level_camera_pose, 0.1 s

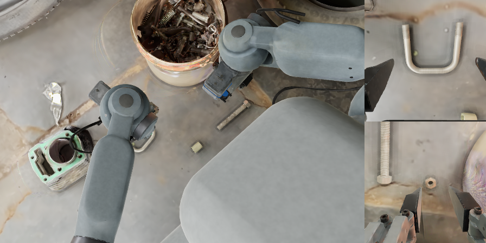R 109 1401 319, -2 100 1, -77 -2 64, 35. L -105 1408 195, 0 100 -1, 63 0 77, 91. Camera 1445, 0 99 16, 100 0 0
R527850330498600501423498564035 L474852299500600499563500577091

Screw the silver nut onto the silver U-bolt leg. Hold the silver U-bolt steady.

R528852330498600501423498564035 L474853298500600499563500577092
